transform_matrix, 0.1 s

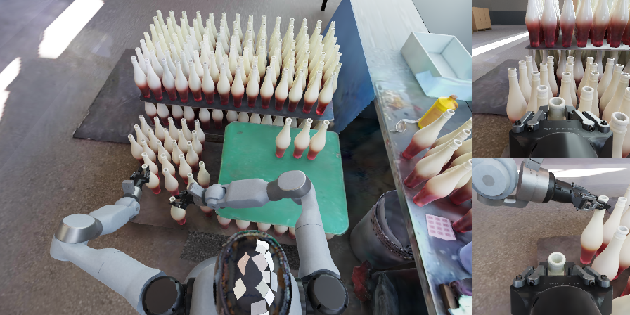R 470 322 290, 21 77 -61, 97 -26 0, 28. L 666 482 294, 94 -3 -34, -3 -100 1, 28. Camera -83 37 1473, 56 -2 -83, -1 -100 2
right matrix: 0.156 0.966 0.206 0.470 0.587 -0.258 0.767 0.322 0.794 0.001 -0.608 0.290; gripper: 0.028
left matrix: 0.340 -0.027 0.940 0.666 -0.003 -1.000 -0.028 0.482 0.941 0.007 -0.340 0.294; gripper: 0.028

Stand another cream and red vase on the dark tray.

right matrix: 0.156 0.967 0.201 0.467 0.583 -0.255 0.771 0.323 0.797 -0.003 -0.604 0.278; gripper: 0.000
left matrix: 0.346 -0.027 0.938 0.664 -0.009 -1.000 -0.026 0.484 0.938 0.001 -0.347 0.281; gripper: 0.000
